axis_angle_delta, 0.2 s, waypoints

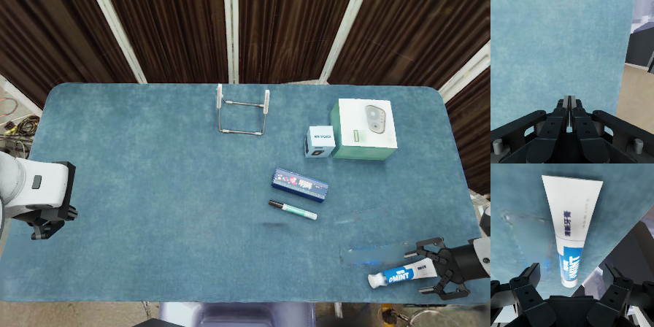R 388 -401 54, -30 55 -78, -89 -45 3, 76. L 307 409 266, -1 -1 -100, -96 -29 1, 1. Camera 264 35 853, 37 8 -93, 23 -97 1

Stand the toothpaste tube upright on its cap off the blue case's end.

right position: -0.4 1.3 -1.1; rotation: -0.03 -0.77 -0.63 2.0; gripper: 7.6
left position: 0.0 0.0 0.0; gripper: 0.0
